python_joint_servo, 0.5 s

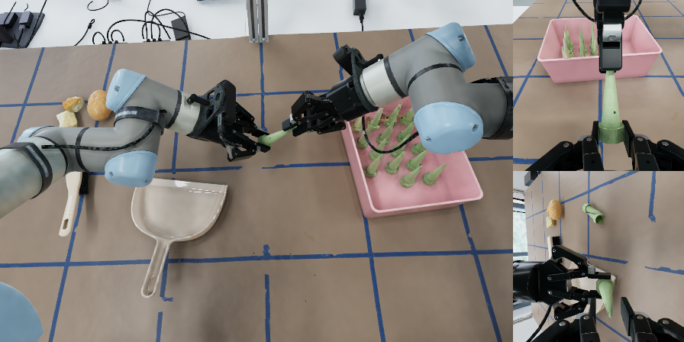R joints 87 -76 108 -117 -42 -7, 543 -69 207, 0 75 -66, 1 -66 -75, 32. L joints -95 -112 -110 -43 41 83, 541 -8 155, 0 -77 -64, -100 -1 0, 31. Camera 177 -14 797, 42 3 -91, -2 -100 -5
right.servo_j([1.513, -1.324, 1.880, -2.042, -0.725, -0.123])
right.gripper.move(0.032)
left.servo_j([-1.650, -1.954, -1.921, -0.752, 0.713, 1.445])
left.gripper.move(0.031)

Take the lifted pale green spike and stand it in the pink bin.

right.servo_j([1.537, -1.302, 1.887, -2.092, -0.730, -0.085])
right.gripper.move(0.000)
left.gripper.move(0.000)
